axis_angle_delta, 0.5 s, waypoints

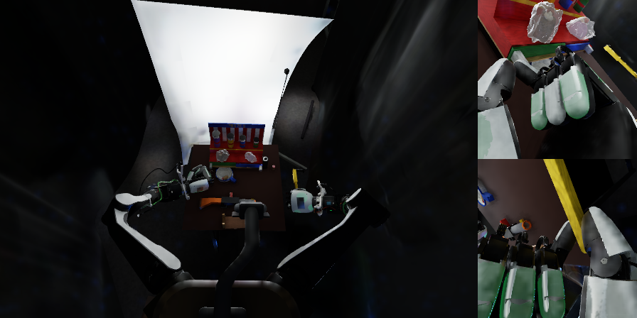R 342 -295 61, -12 1 -99, -6 -100 -1, 10, tips 47 89 65, 47 55 69, 21 76 6, 35 74 -11, 48 72 -25. L 521 150 69, 86 -11 -50, -12 -99 1, 0, tips 31 -83 69, 31 -56 70, 20 -73 13, 36 -71 1, 49 -73 -16. Camera -101 -20 1123, 54 0 -84, 0 -100 1

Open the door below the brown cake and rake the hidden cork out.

right position: 0.0 0.0 0.0; rotation: -0.54 -0.45 0.71 0.1; gripper: 0.0; thumb: 0.0 0.0 0.0; index: 0.0 0.0 0.0
left position: 1.1 -4.0 -2.3; rotation: 0.56 0.73 0.39 0.3; thumb: 0.0 0.0 0.0
